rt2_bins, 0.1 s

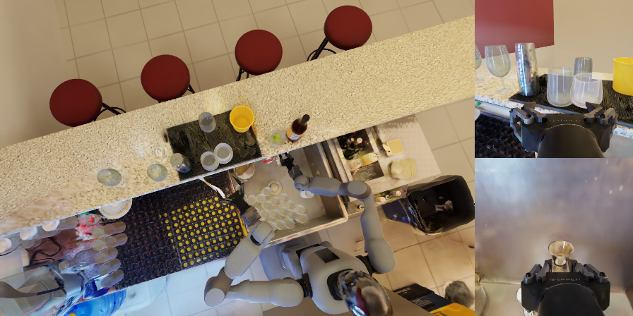R 701 -63 195, 86 8 -50, 9 -100 -1, 31. L 566 369 708, 90 34 -26, 35 -94 -2, 99. Camera 449 338 1949, 17 -5 -98, -29 -96 0

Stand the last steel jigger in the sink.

0 128 129 123 130 129 130 255 129 130 131 128 128 128 6
